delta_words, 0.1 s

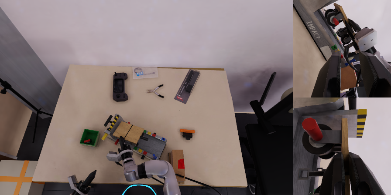R -137 958 284, -32 29 90, -11 -96 26, 8. L -261 977 119, 57 -6 82, 22 -95 -21, 24. Camera 1099, 0 88 48, 100 1 0

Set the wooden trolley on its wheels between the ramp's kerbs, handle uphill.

R left 1 down 1 away 6 tipaway 6 cw 1 tipright 1 close 8 L right 0 tipaway 0
